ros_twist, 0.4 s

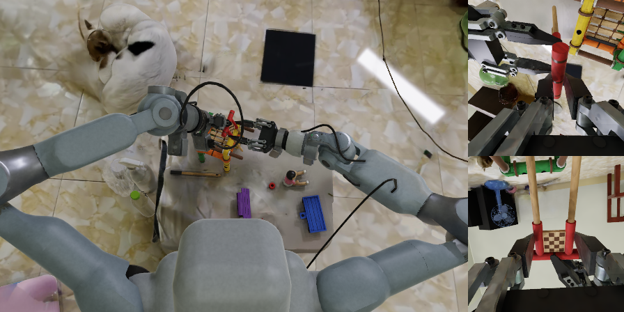R 454 -13 286, 31 94 -17, -95 32 5, 46. L 460 7 316, 31 -49 -81, 27 87 -42, 13. Camera -4 -2 1285, 35 -1 -94, -1 -100 0

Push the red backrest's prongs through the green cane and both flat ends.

right_twist: {linear: {x: 0.000, y: 0.000, z: 0.000}, angular: {x: 0.00, y: 0.00, z: 0.00}}
right_gripper: {position: 0.038}
left_twist: {linear: {x: 0.000, y: 0.000, z: 0.000}, angular: {x: 0.00, y: 0.00, z: 0.00}}
left_gripper: {position: 0.004}
